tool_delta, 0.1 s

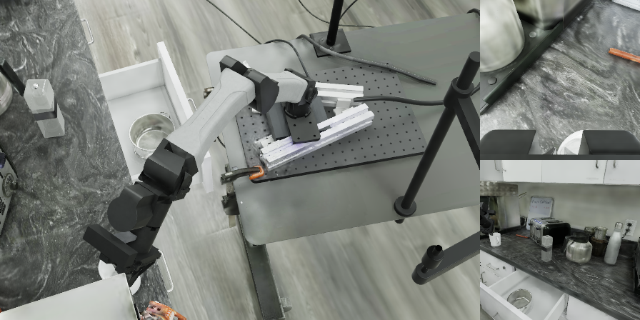R -209 1066 419, -43 68 -60, -81 0 58, 8. Camera 1334, 0 84 54, 100 0 0

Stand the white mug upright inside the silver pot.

R513503480499502500492
